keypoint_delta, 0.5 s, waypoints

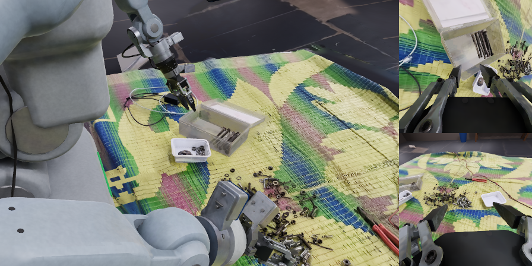R 142 575 470, 61 59 53, 65 2 -76, 101. L -34 694 1103, 44 88 -17, 52 -40 -75, 42. Camera 809, 0 59 81, 100 0 0

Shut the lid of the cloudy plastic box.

L472516596572432522565471497
